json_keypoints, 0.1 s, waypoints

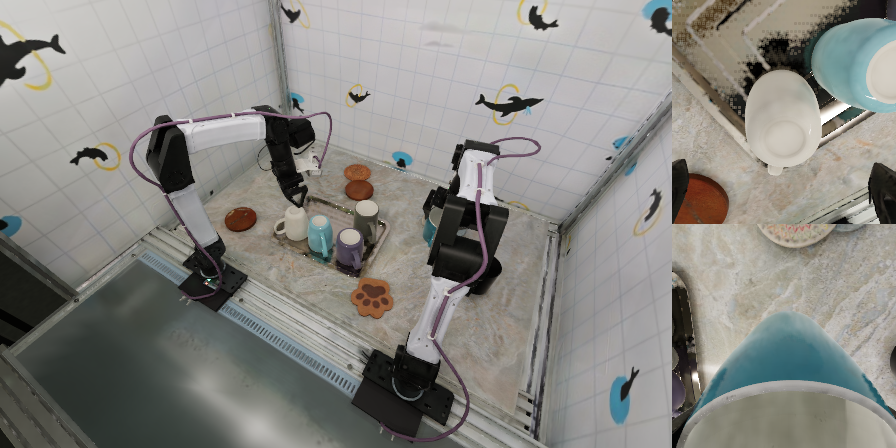R 387 -226 166, 10 13 -99, 6 -99 -13, 80. L 271 190 165, 7 -11 -99, -58 -81 5, 94. Camera -249 -264 783, 58 34 -74, 51 -86 0
{"right": {"points": [374.8, -241.8, 283.8, 384.3, -176.4, 171.8, 390.0, -275.4, 159.2]}, "left": {"points": [262.1, 203.1, 283.5, 237.8, 143.6, 167.3, 303.7, 236.4, 161.9]}}

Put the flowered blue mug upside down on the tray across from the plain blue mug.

{"right": {"points": [363.4, -242.4, 302.9, 397.3, -159.3, 212.4, 391.1, -237.8, 178.6]}, "left": {"points": [258.9, 218.6, 290.5, 256.0, 126.7, 194.5, 300.7, 227.5, 164.7]}}
